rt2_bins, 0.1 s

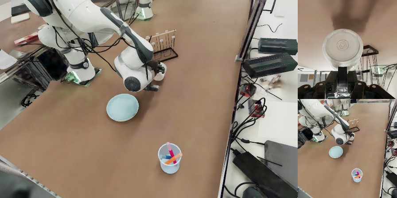R 531 116 136, -14 89 -43, -99 -15 0, 17. Camera 889 -582 738, -36 56 -75, 89 43 -11

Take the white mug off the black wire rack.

0 128 128 128 128 128 128 255
